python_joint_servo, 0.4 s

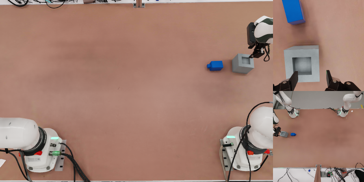R joints -28 6 15 -138 -3 144 -91, 480 -109 126, 0 1 -100, 98 -18 -1, 62. Camera -94 546 1042, 36 1 -93, -2 -100 -2
arm.servo_j([-0.483, 0.105, 0.257, -2.412, -0.058, 2.514, -1.581])
arm.gripper.move(0.062)

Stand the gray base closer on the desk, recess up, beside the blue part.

arm.servo_j([-0.478, -0.054, 0.267, -2.346, 0.000, 2.299, -1.615])
arm.gripper.move(0.090)
